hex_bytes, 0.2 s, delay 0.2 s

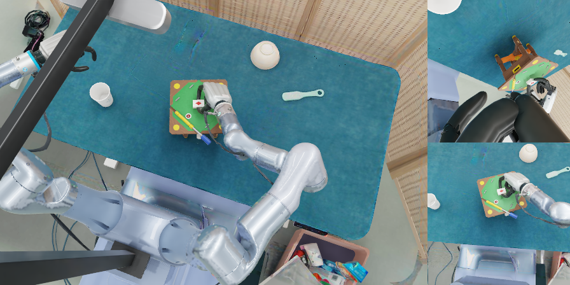R -48 1047 462, -76 65 -2, -3 0 100, 24, tips -21 91 116, -41 110 144, -39 76 93, -50 75 74, -64 75 60. L -381 944 552, 64 74 -23, 67 -39 63, 26, tips 11 94 120, 34 114 148, 30 72 85, 43 78 70, 57 75 56. Camera 1224, 0 95 30, 100 0 0

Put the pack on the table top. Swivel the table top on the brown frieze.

7FF8077FF800800800FFF800800800800800800800800800800800800800800800800800800800800800B26800800800800800800800800800800800800800800800
